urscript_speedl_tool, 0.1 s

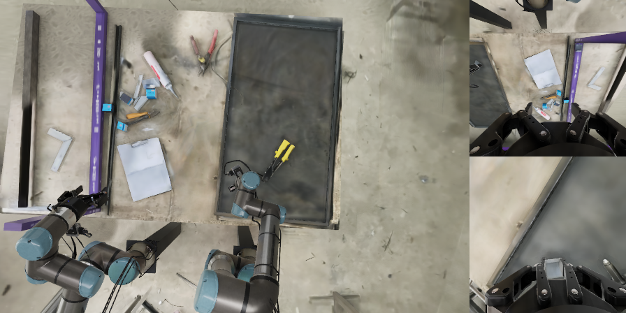R 20 1369 -32, -15 98 -8, 86 17 47, 36. L -527 970 -38, 2 88 47, -100 -1 6, 88. Camera 1393, 0 100 9, 100 0 0

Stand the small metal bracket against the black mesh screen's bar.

speedl(in_tool([0.001, -0.017, -0.098, 0.00, 0.00, 0.00]), a=5) # right
rq_move(255) # right
speedl(in_tool([0.000, 0.000, 0.000, 0.00, 0.00, 0.00]), a=5) # left
rq_move(0) # left
